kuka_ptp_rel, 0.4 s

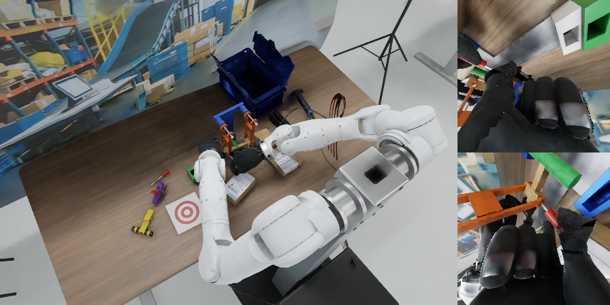R joints -54 -59 15 -90 -114 -13 -11, 404 50 57, 38 9 -92, -23 -95 -19, 12, tips -6 -128 187, -6 -157 187, -19 -128 102, 4 -122 105, 16 -120 95. L joints 77 -61 -59 -93 60 -3 -28, 478 97 74, -4 -40 -92, 100 -5 -2, 31, tips -20 111 195, -21 160 198, -21 118 118, -1 114 120, 10 115 110. Camera -109 453 1187, 43 -31 -85, -58 -81 0

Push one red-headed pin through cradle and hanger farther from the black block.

R: PTP_REL {A1 1.01, A2 -1.02, A3 0.28, A4 2.24, A5 0.27, A6 -0.34, A7 -1.32}
R: GRIP(0.0)
L: GRIP(16.7)
